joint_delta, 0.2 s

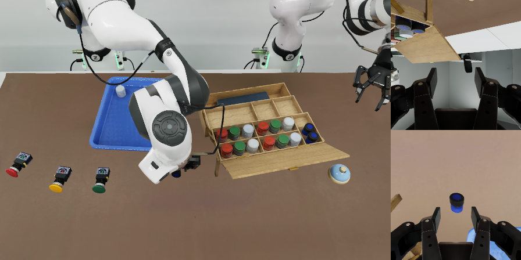R joints 25 47 2 -60 5 94 27, 613 -62 66, -25 0 -97, -2 -100 0, 53. L joints 11 -24 11 -152 -84 130 -59, 495 491 218, 75 -51 -42, 56 83 0, 53. Camera 1050 -25 873, -58 2 -81, 2 100 1

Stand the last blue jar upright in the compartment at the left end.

R500505499480499526497500 L500493499495498503499499
